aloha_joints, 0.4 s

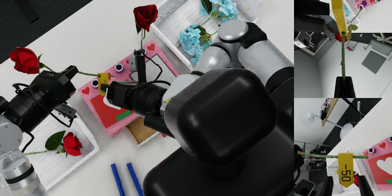R joints -69 -28 65 -132 -2 96 42, 341 70 363, 75 35 -56, -25 -64 -73, 42. L joints -41 45 5 -97 103 74 -78, 427 130 431, 23 -91 -34, 66 40 -63, 4. Camera 104 121 1354, 15 -11 -98, -60 -80 0
[-0.714, 0.779, 0.093, -1.691, 1.795, 1.299, -1.354, 0.04, -1.200, -0.486, 1.142, -2.304, -0.034, 1.683, 0.742, 0.46]

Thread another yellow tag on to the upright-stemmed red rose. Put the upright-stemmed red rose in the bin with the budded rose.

[-0.714, 0.779, 0.093, -1.691, 1.795, 1.299, -1.354, 0.00, -1.209, -0.476, 1.131, -2.435, -0.047, 1.825, 0.744, 0.47]
